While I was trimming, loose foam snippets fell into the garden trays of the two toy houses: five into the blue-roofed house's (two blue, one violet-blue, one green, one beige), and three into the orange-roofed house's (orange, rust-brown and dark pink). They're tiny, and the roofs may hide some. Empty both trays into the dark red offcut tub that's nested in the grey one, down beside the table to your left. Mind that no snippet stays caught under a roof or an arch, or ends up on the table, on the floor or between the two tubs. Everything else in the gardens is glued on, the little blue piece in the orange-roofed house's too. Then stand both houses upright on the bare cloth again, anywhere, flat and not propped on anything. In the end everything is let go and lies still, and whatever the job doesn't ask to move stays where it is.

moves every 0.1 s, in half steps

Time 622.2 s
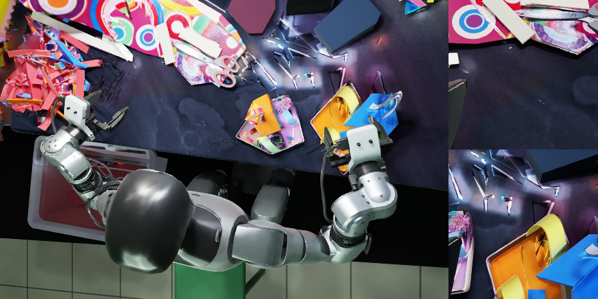C603 R525683260480559579597502523082e520680196 L389687278545557569586494449082e377686218

R504502501504506501500 L515500500502510499500
R509504503509510501500 L529500499502520499500
R516506505513518500500 L551500497504534501500
R523504507516522499500 L565500494506542500500
R526504509518526498500 L577502493509548501500
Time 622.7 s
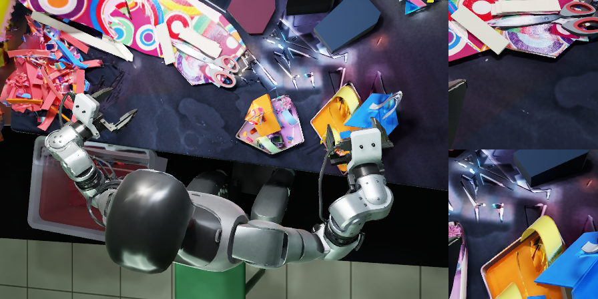C603 R527685261487553584599504512082e516684196 L397687278558555561575495434082e377687219

R528504508520526496500 L583502491509550503500e496494501
R528506508517526495500 L589502489510550505500e492490502
R528506508517526495500 L592502486512550505500
R519500507511516495500 L564500491509532501500
R517500507510516493500 L562502489509530503500
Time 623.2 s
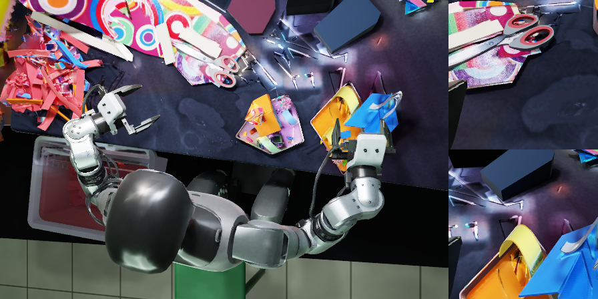C603 R532688262503544590600504495082e508691197 L414688276573553543550502414082e378687221

R519502509510518493500 L570502489509534503500
R515504508511516495500 L562502491509530503500e498494513
R515504508508516493500 L565504488509530503500e497492518
R515506508508518493500e477512501 L573504486511532503500
R513506508509516495500e479510500 L572502488511530503500
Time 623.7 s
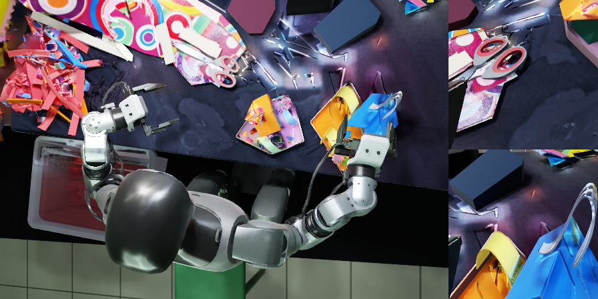C603 R537691263519538590598502479082e502694198 L428688274580552530530509405082e378686226

R509504510509514495500 L573506486511530503500
R512506511509514495500 L577508485512532505500
R511510509508514498500 L576508487512530505500
R516510510507516496500 L575514485514528506500
R516510510506518494500 L577518485516528505500
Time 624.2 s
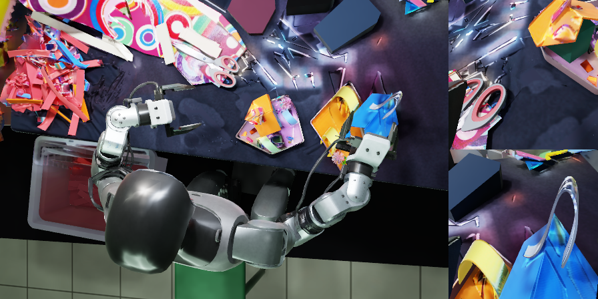C603 R541694264531534589594502467082e497697199 L444690271584552517508518402082e382687233

R514510510506516494500 L576518483516528503500
R514510510506516494500 L576520483518528505500
R514510510506516494500 L577524485518526505500
R512510511505516494500 L573522486518524505500
R505504511505510494500 L549516489511516503500
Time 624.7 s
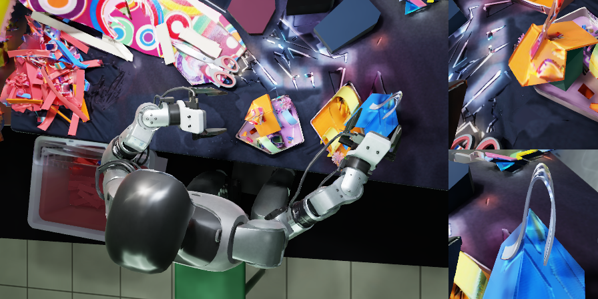C603 R545698264544530584588501453082e491698201 L459694268585553506489529405082e388688240

R504500511503506497500 L541514489511512503500
R501500510503506497500 L537510493511512501500
R501500510503506497500 L540506494513512500500
R501500510503504497500 L532506496511510501500
R500496513503502497500 L527504498511508501500
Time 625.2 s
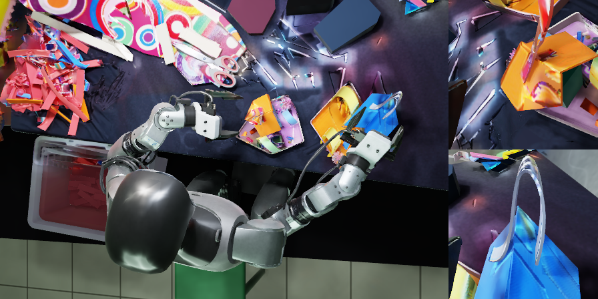C603 R547700264550530581585501447082e489699202 L467697266584554502480534408082e392689243

R497496511503502497500 L523502499508506500500
R495496510 L518500498506504500500
R495494510503500497500 L516498499506504498500
R495492512 L515496502508504498500
R493494513503500497500 L517496501508504498500
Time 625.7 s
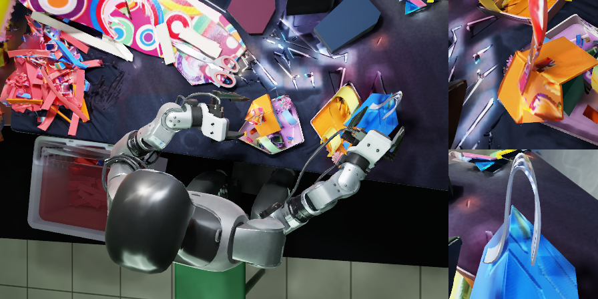C603 R548701264553529580583501445082e488699203 L470698265584554501477537410082e394689244

R495494512 L517494501508504500500
R493492513 L513494500506504498500
R493490513 L507494502
R493488511 L503494503
R493488511 L503494503
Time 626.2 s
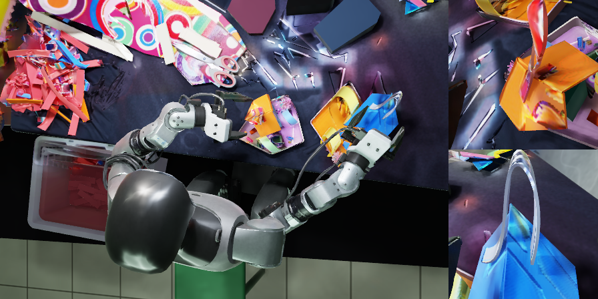C603 R548702264554529579583501444082e488699203 L471699265584554500475538411082e395689245

R493488511 L503492503
R492490509 L503494501
R495490506 L503494501
R497494503 L503494501
L503494501
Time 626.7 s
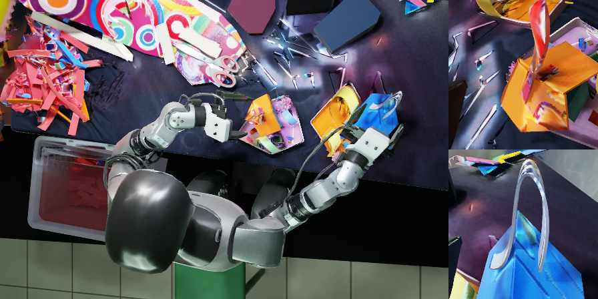C603 R547700265553528580584500445082e488699203 L472698265584554500475539411082e396689245

L500496500
L500498500
hold
hold
hold
R515508521502502499460 L527514500501494502460
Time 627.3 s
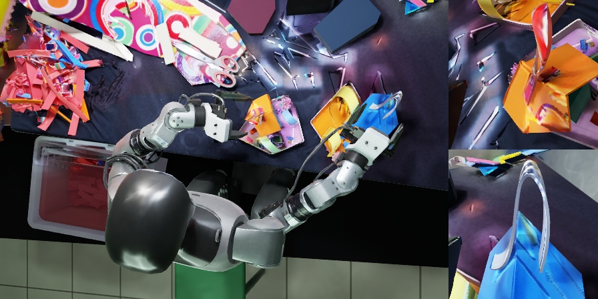C603 R547700266553527580584500445076e488699204 L472698265584554501476540411076e396689245

R530516543503502501460 L554528498501488502460
R529520539501502502460 L550530499499490503460
R518518517497502503460 L520526502499492504460
R507512502498502501462 L503514503499496504462
R504504499498500501475 L502504499501500502478
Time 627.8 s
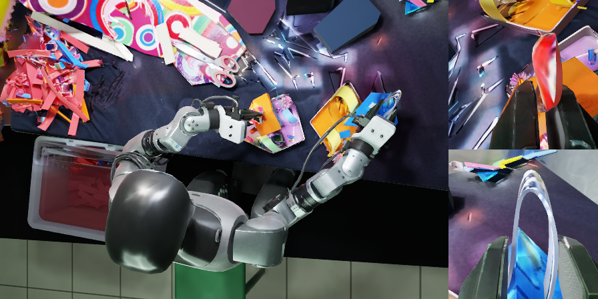C603 R550702272553526581583501445025e490698208 L479701265584554506480540410006e402691245

R504504499498500501475 L502504499501500502495
R502504499498500501475 L501502497500500500495
R502504499 L501502497498500501495
R502504499
R501504497
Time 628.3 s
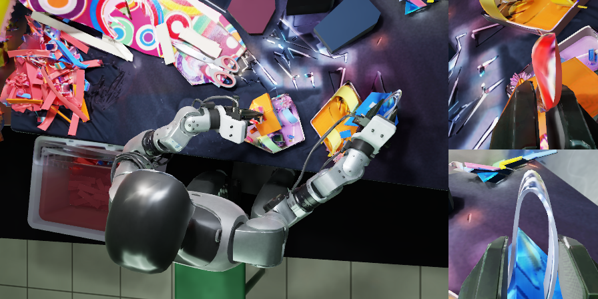C603 R551702272553526581584501445025e491698208 L479701265584554506480540410006e402691246

R501488497 L499488498
R501474497 L499472498
R499444498 L499442498
R499418503 L500420500
R499436503 L490438503
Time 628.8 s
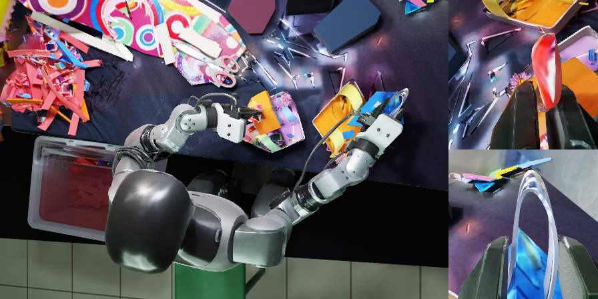C603 R552694271554527580583500444025e494697210 L479692265583555506480540411006e404688250

R496472499 L480466504497498499495
R494494500 L477486507497496499495
R497490503 L481486506
R497492503 L485490505
R497492503 L487490504499498496495
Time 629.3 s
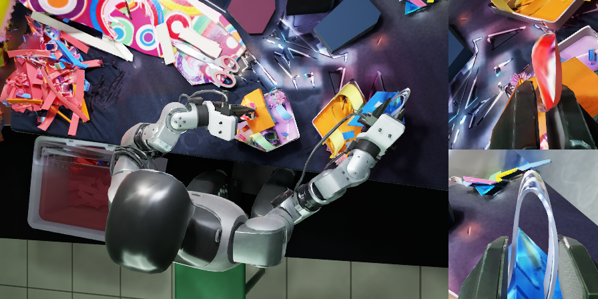C603 R552692271554528579583501444025e496697211 L475689267583555507482539410006e403686251

R497492503 L487490504
R499494503 L487490504
L487490504499498498495
L492492502
L496494501
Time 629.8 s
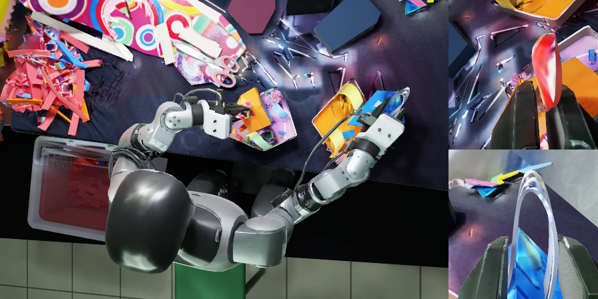C603 R551692271554527580583501444025e496697211 L473688267584554508484538409006e401686250

L498496501
hold
L498496501
hold
hold
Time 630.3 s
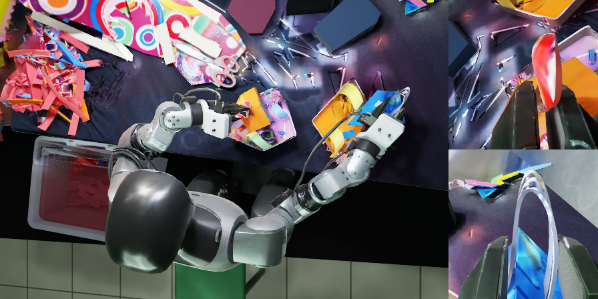C603 R551691271554527580583501444025e496697211 L473688267584554508484538409006e401686250

hold
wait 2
R480500508500492500490 L475490508499496498495
R462498518500482500490 L448480516499492496495
R445500525501474502490 L429472522496488495495
R439504525499470503490 L427466521496488493495
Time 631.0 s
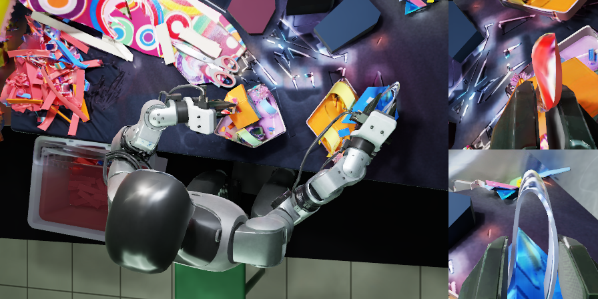C603 R545690274545526585588500453025e495697210 L464685270584553511489537408006e395686248

R437504526499470503490 L427464521498486492495
R453504519499478503490 L446472515498490494495
R453504517499480503490 L446472515498490494495
R448506516499478503490 L438474515496488495495
R439506519499472503490 L422472518496484495495
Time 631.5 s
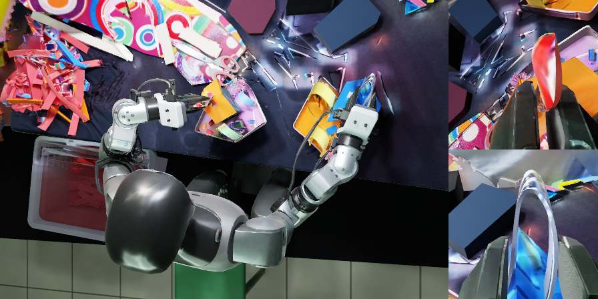C603 R534690279529526592595500469025e495697209 L450679273585550518499535406006e388684244

R452506515499478503490 L443476513498488494495
R452504515499478503490 L442476514498488494495
R448502514501476502490 L435476514496486493495
R440504515499472503490 L419474517494482494495
R453504510499480503490 L441478512496486493495e465480473
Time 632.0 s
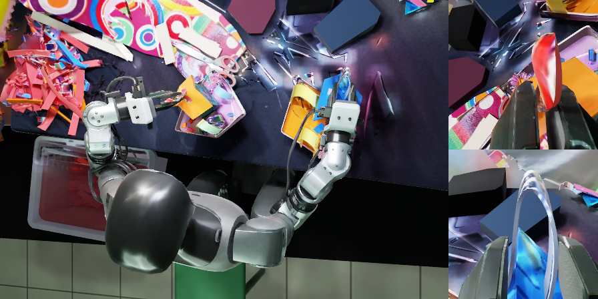C603 R523690282512526596599500487025e495697208 L436674276585547525509534406006e382683238

R452504508499480503490 L439478513496484493495e463478469
R445506506499476503490 L432478511493484492495
R437508507499472503490 L421472514495480489495
R451504505501478502490 L438478511496484493495
R451504503499480503490 L438480509498484492495e475482468
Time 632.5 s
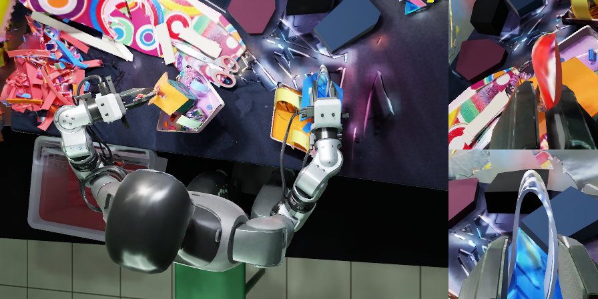C603 R513690284496526596600501504025e495697207 L423669278584544534521531407006e376680232

R446504502498478501490 L429482507496482493495e471478461
R435506501498472501490 L415478510495478489495
R452508500499478503490 L438476509499482490495
R452506500499480503490 L435482507497480490495
R446508500499478503490 L428486505497478490495e483482465
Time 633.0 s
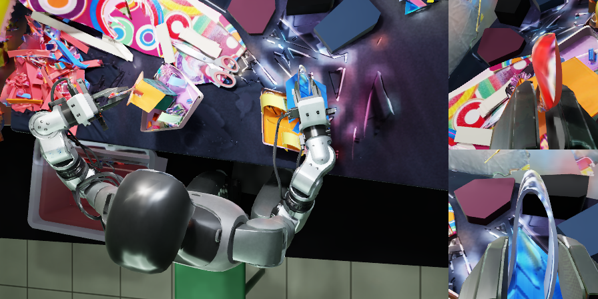C603 R502690285480526594598500520025e495697206 L409665279581539544535527410006e372677226

R435512501499472503490 L413486508495472489495e481478460
R450510501499478503490 L435484506497480490495
R448514500499478503490 L435482506501478489495
R439518500497476503490 L427490502498476488495
R429518501497472503490 L415494503496470489495e489486466
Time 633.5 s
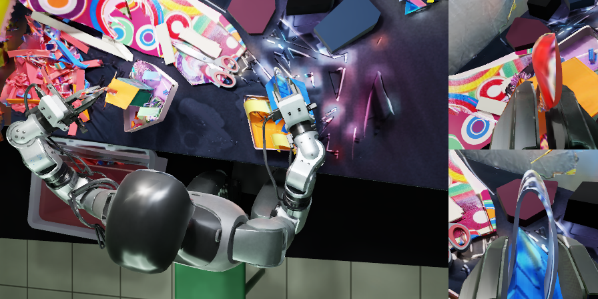C603 R489692285463526589592500538025e495697206 L393663280575534557552522418006e370675220

R423520501497470503490 L411500496498466486495e491488457
R418518500499468503490 L412498487500466485495
R427516500499470503490 L424494486504470486495
R452512500499482503490 L428498476500470487495
R475510501497492503490 L427506466499468490495e503498449
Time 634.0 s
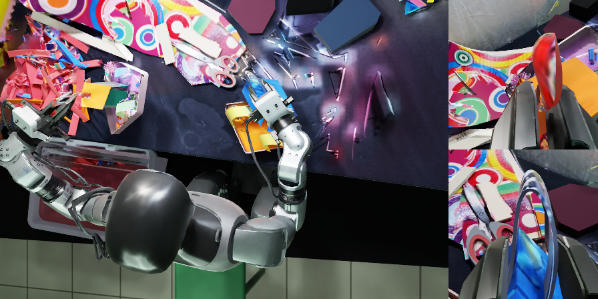C603 R475694285446526580583500556025e495697207 L377663277563527573572516432006e370675212

R488508502 L429510461499468490495e503496442
R490506503 L434504456503470489495
R492508502 L437500453507470487495
R492508502 L438504450503470489495
R492508502 L441506445503470491495e515498447
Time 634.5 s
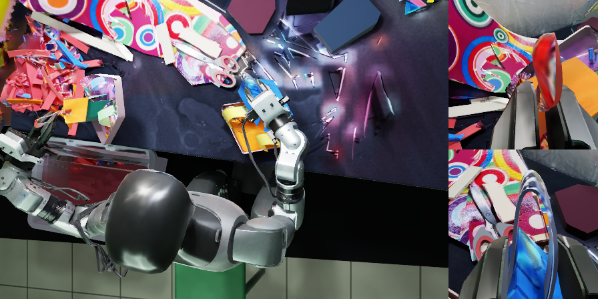C603 R472695285445527579582501557025e494698207 L363665267546521586587510451006e373677201

R492508502 L441508439501470491495e518494444
R494508502 L443506438503470491495
R494510502 L444502440505470490495
R494512502 L444506436505470490495
R494512502 L446508433505470490495
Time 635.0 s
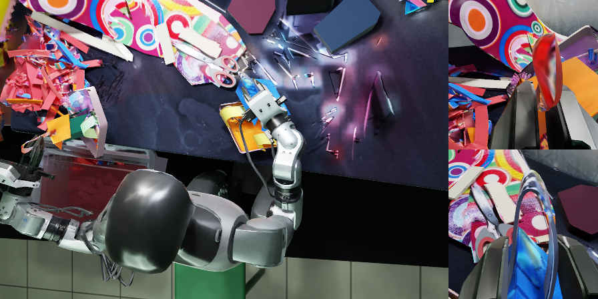C603 R471695286445526579582500557025e493698207 L351668254527514595596504472006e377678192

R496512501 L447508431505470490495e524490455
R496514501 L448508428503468491495e522484456
R498514501 L452504433506470492495
R498514501 L453504435510470491495
R498514501 L451502429510468491495
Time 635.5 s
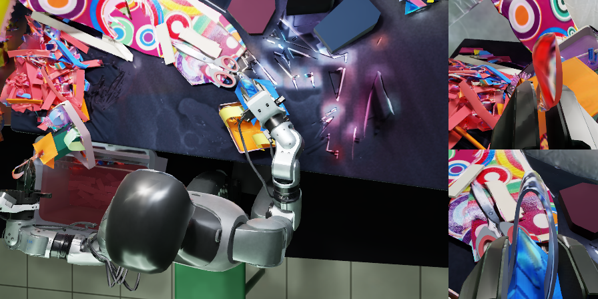C603 R470697286445527579582500557025e492698207 L340670240506507600600497495006e382678186

R498514501 L457504436508472491495
R499514503 L456500434510470491495
R499516503 L455500428512466490495e517488474
R498514501 L463498442508472491495e515486474
R500516500 L466494446512472492495
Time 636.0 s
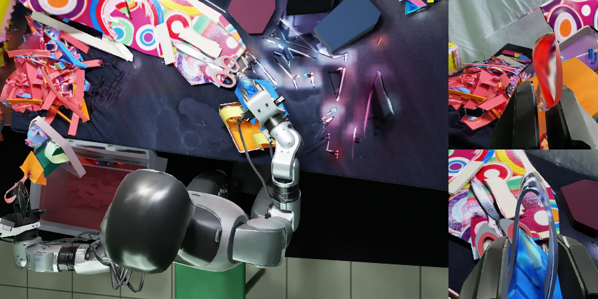C603 R470699286445527579582500557025e492698206 L332672227484498599598489516006e386679183

R500516500 L465492448518470490495
R500518500 L462488438527464492495
R498518501 L465484440531466492495
R498512501 L467482441534468496495
R500508500 L470478442535470498495
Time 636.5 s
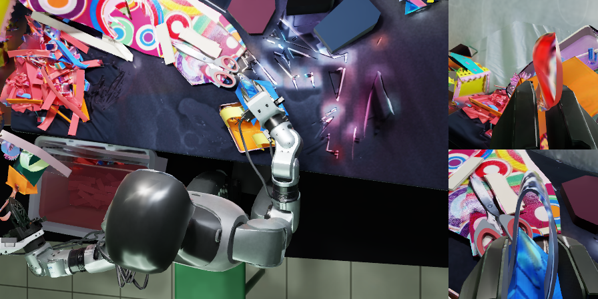C603 R469701286445527579582500557025e492698205 L325671217461478589591476534006e389683184

R500506500 L472478444536472501495
R500506500 L475476445539474503495
R500506500 L475476447539474503495
R499506498 L476476444539474503495
R502504499 L476478444539476503495
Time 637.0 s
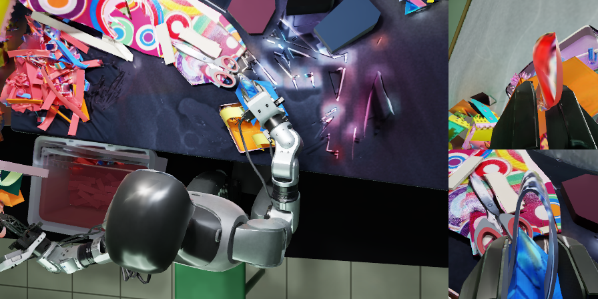C603 R469702286445527579582501557025e491698205 L319668207445453569583463542006e389688189

L474480443538476501495
L469482447538476494495
L467486447536478489495
L467490454537484484495
L468492458537488484495
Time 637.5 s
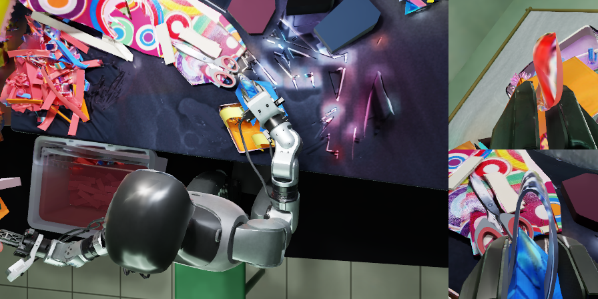C603 R469702286445527579582502557025e491698205 L313668196431441542572444541006e388690193

L472496465539494484495
L473496468541496485495
L480498475542502487495
L484500482543508489495
L491506490540514488495
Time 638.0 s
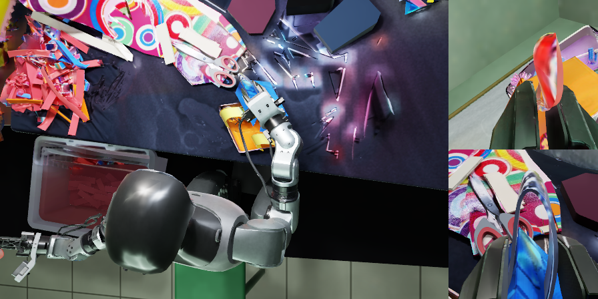C603 R470702286445527579582502557025e491698205 L308671190423440521563425520006e387691196

L495510497540518488495
L497520505538520486495
L498530507537520484495
L499538511534520481495
L499536511528518483495
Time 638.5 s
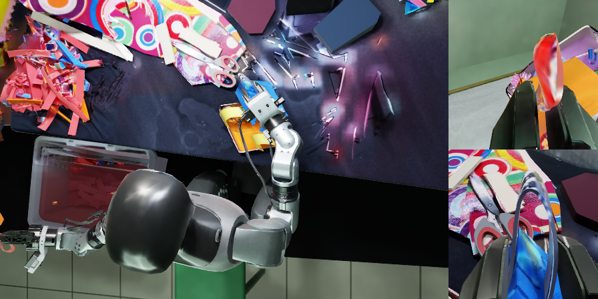C603 R470702286445527579582502557025e491698205 L308679191417446512553416488006e387693199

L499528511521516487495
L497520511516512491495
L497514511510510493495
L499508509508510493495
L500504506505508494495
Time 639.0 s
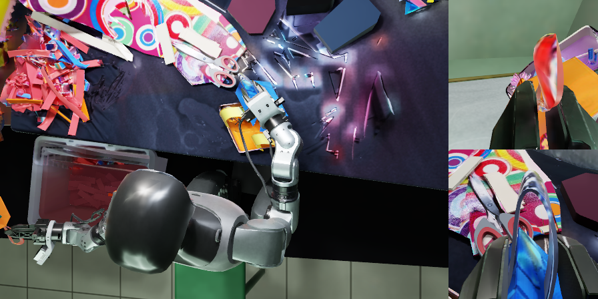C603 R470702286445527579582502557025e491698205 L308686193413452511544414474006e388694200

L500504506505508496495
L498500507504506499495
L497498505502506499495
L498496507502506499495
L498494507502508499495
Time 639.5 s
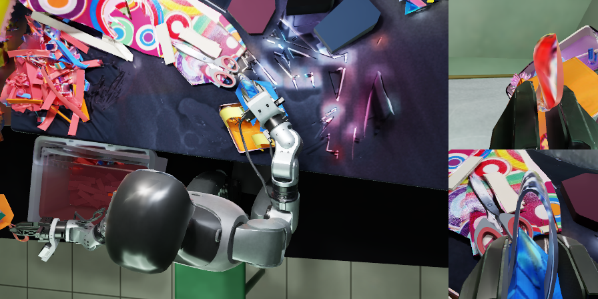C603 R470702286445527579582502557025e491698205 L308689194411455511540414469006e388694201

L497490505500506500495
L496488501
L497484499497502503495
L498484501495502506495
L498482501495504506495
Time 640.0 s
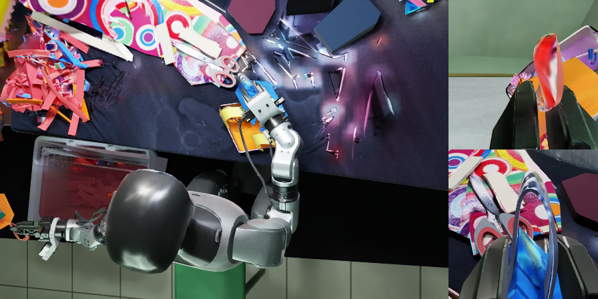C603 R470702286445527579582502557025e491698205 L308689195411455511539414467006e388694201

L498486501495504504495
L499494503
hold
hold
hold
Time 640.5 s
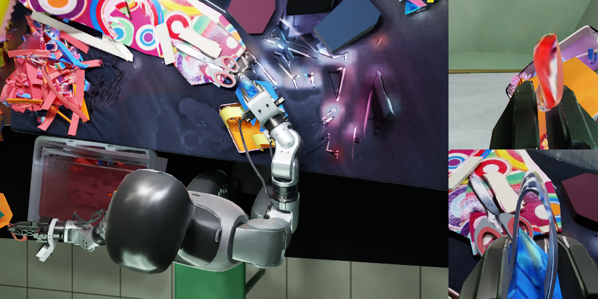C603 R470702286445527579582502557025e491698205 L308688195412455514539414468006e388694200

hold
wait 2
R500500500500500500540 L500500500460478506495
R500500500500500500540 L500500500418456513495
R511488480500500500534 L501496502384440519495
R522476462500500500515 L501494502376438520495
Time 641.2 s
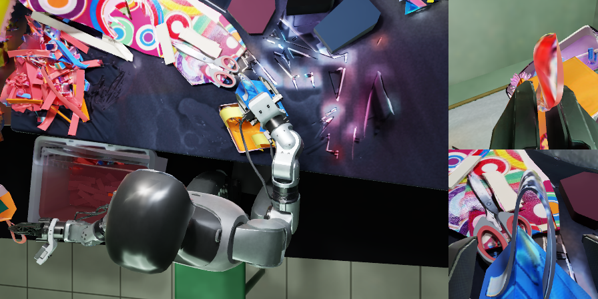C603 R471701285446527580583502556063e492698204 L307689195411455513546413518006e390696202

R536462447 L501494502386442518495
R544456445 L501494504398450517495
R546460446 L502494506412456515495
R554464450500504500500 L502500506414458512495
R559466453 L502502508414458512495
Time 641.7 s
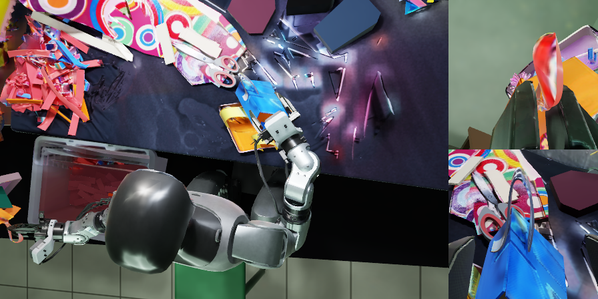C603 R481694274447527580583501555065e496697196 L307688194412454512535454582006e390696204

R562468456497506499500 L502502506416458512495
R567472458497508499500 L507498508442480508495
R571474459495510497500 L512498511466500500495
R572478463495510497500 L513498515484514497495
R575482466493512498500 L515492521486522496495
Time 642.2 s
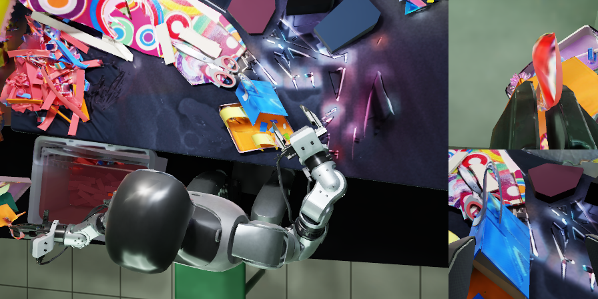C603 R495688265452530582586500551065e501694192 L309688195412457520529484595006e390696202

R581486471493512498500 L516490524486526494495
R584490474491514499500 L520492523485528492495
R557494482494510500500 L525488532483532493495
R528498489496506501500e514486483 L533488538481538493495
R511502495e508490485 L540488548479540492495
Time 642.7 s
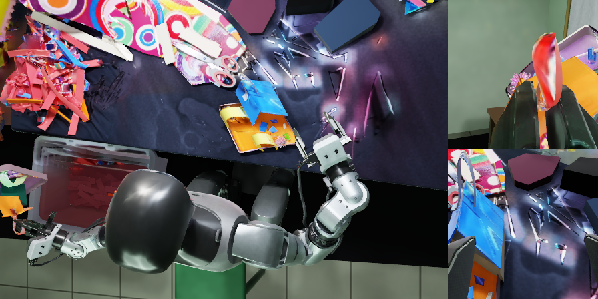C603 R506686262457534584589501546065e506691190 L314686201417467545550494587006e396696196

R507502496 L544486553477540493495
R506502498 L547486565477538493495
R507504496 L549486571477538494495
R505502496 L536490556484528497495
R504500499 L536492556483524499495
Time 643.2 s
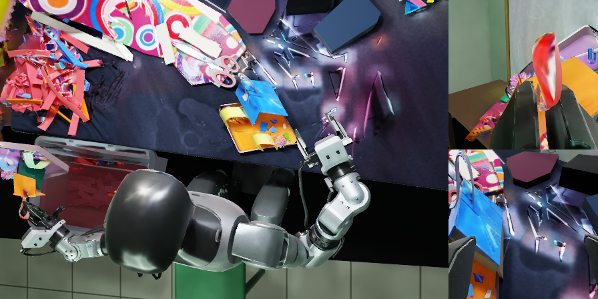C603 R506686261457534584589501545065e507690189 L323684214432479570571502570006e401695190

L537492560480524498495
L539492559480522498495
L538492562481522500495e509502501
L540494563481522500495e508504504
L539492565482522502495
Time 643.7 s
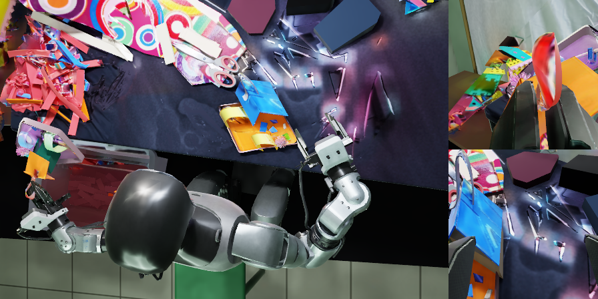C603 R506686261457534584589501545065e507690189 L332682228446491584583509554006e403694189

L541494565482522502495
L540496569480524502495
Re505494490 L540494567480522502495
Re505492490 L538494570480522504495
L540496569480524504495
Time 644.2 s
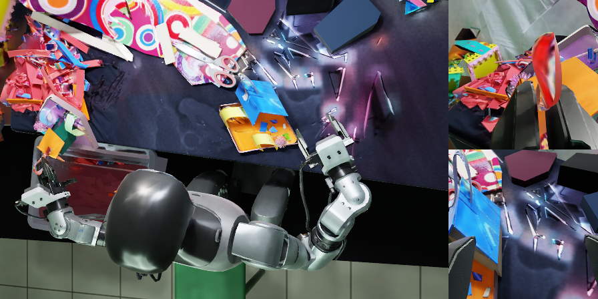C603 R507686261457534584589501545065e508689188 L341681244464503593592516535006e400693188

L537496564481522506495
L537498564479522507495
L535500567479524507495
L530500556481520506495
L529502554480522508495
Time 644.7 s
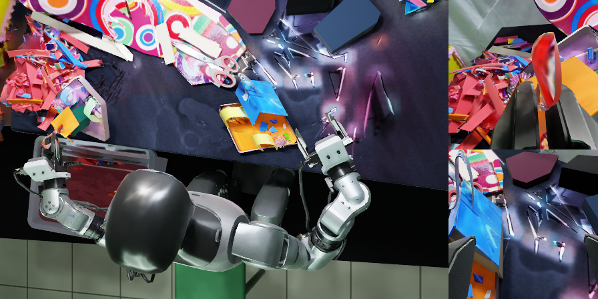C603 R506686261457534584589501545065e508689188 L350680259484516597596524512006e392690190

L530504558476524512495
L519502542484518509495
L519508540482516510495
L518510545479520513495
L524512557474528517495
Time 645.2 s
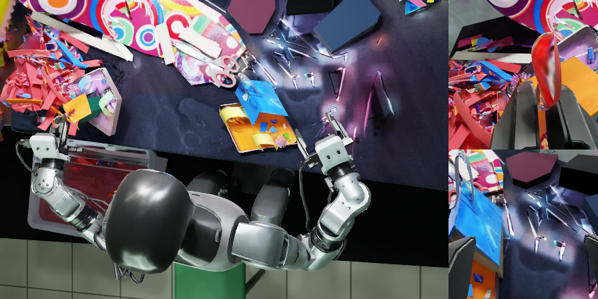C603 R507686261457534584589501545065e508689188 L357681270502532595594532487006e382685194

L520518557474526517495
L519524555474526517495
Re503494491 L520526557476528518495
Re505492490 L522534558480530517495
L521536554486530515495
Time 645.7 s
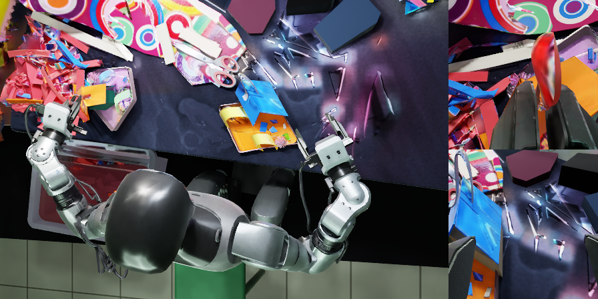C603 R507686261457534584589501545065e508688187 L365688283520552583582537457006e373678203

L512528538493522511495
L503528524500514506495
L501528516504508505495
L500524515508506504495
L498520513507504502495
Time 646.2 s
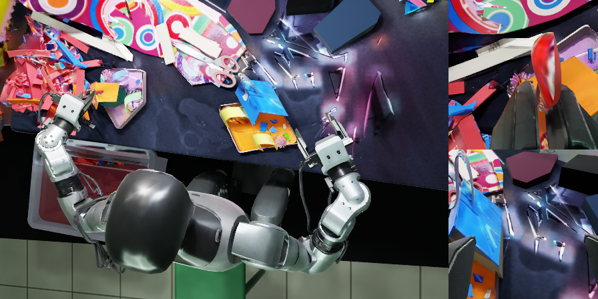C603 R507686261457534584589501545065e508688187 L368697286528556578575537446006e372678207

L496512514507502502495
L494506514507502502495
L495502512507500502495
L493500511507500502495
L495500510507500502495
